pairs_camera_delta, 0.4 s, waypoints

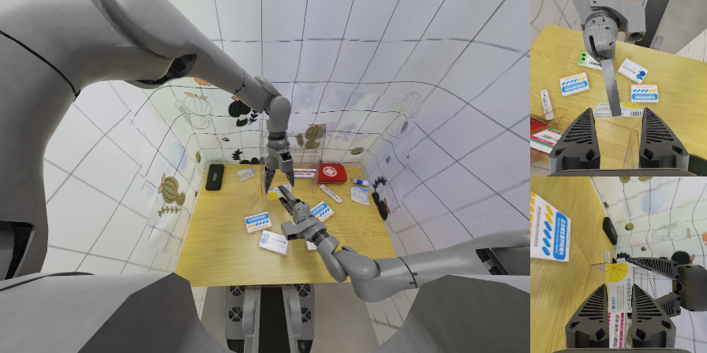R 73 77 672, -44 -52 74, -8 -79 -60, 57. L 63 50 663, 8 79 61, -96 23 -17, 113. Base. Head 0 53. Camera 745, 0 -60 -80

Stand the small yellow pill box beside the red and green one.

R: position x=+0 y=+0 z=+0 rotation rx=+0.0 ry=+0.0 rz=-0.1 grip=-3 | L: position x=+0 y=+0 z=+0 grip=-8 | base forward=+0 left=+0 turn_left=+0.0 | head pan=+0.0 tilt=-0.1
